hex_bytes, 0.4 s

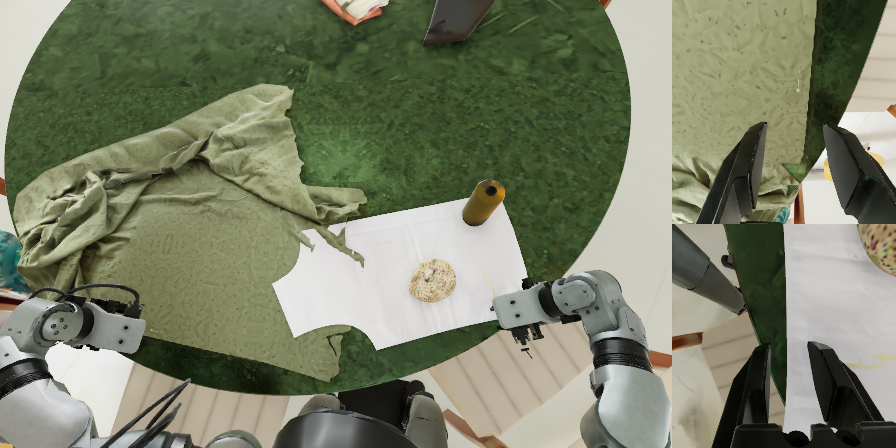R 232 694 76, -47 88 -11, -17 2 98, 26. L -432 626 61, 2 100 5, -23 6 -97, 40. Camera 712, -9 93 36, 100 9 0

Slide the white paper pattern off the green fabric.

9A17E072D7BB8B68C8AD9800800800800800800811
